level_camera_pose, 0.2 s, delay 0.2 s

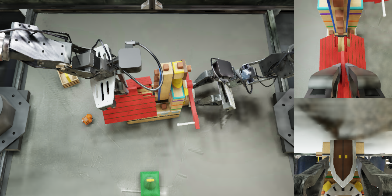R 142 795 339, -86 50 -12, 14 0 -99, 44. L -57 674 306, 50 86 7, 13 0 -99, 5. Camera 839, 0 92 38, 100 0 0
R535699335414550488514500401044 L486668326550586507513500401005

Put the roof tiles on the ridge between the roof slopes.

R534699335414550488514500401000 L486668327549587507513501401000
